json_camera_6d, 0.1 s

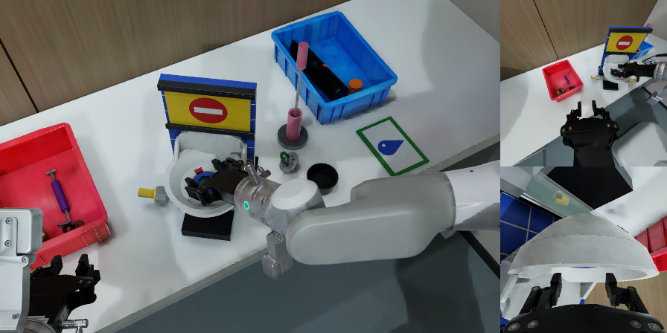R -70 14 824, -53 -19 83, -76 54 -37, 48. L -228 126 642, -5 -36 93, 100 -4 4, 26. Camera 830, 0 -56 -83
{"right": {"position": [-0.070, 0.014, 0.824], "rotation": [0.376, 0.821, 0.429, -0.758, 0.539, -0.367], "gripper": 0.048}, "left": {"position": [-0.228, 0.126, 0.642], "rotation": [-0.026, -0.933, -0.358, 0.998, -0.042, 0.037], "gripper": 0.026}}

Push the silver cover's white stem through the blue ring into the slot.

{"right": {"position": [-0.066, 0.006, 0.804], "rotation": [0.378, 0.822, 0.426, -0.759, 0.539, -0.366], "gripper": 0.048}, "left": {"position": [-0.228, 0.126, 0.642], "rotation": [-0.024, -0.934, -0.357, 0.998, -0.041, 0.038], "gripper": 0.027}}
